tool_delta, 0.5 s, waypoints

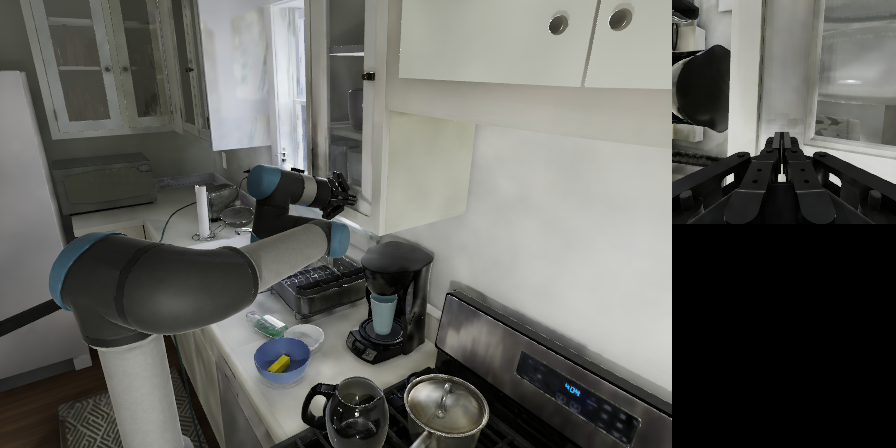R 38 331 1060, 70 34 63, 25 -94 23, 1. Camera 882, 0 35 94, 100 0 0

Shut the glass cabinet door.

R514521411500500500565
